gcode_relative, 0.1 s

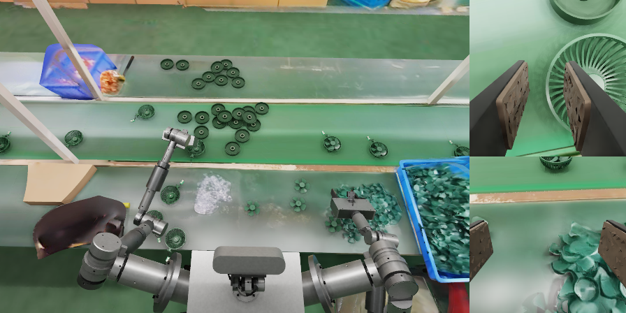R 371 -442 127, 79 0 -61, -2 -100 -2, 78. L 655 284 59, 40 -9 -91, -21 -98 0, 24. Camera -97 31 1315, 47 1 -88, 2 -100 1

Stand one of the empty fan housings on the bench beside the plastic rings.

T2 G91 G1 X-1.1 Y0.6 Z-1.1 A0.0 B0.0 C0.0 S22.5
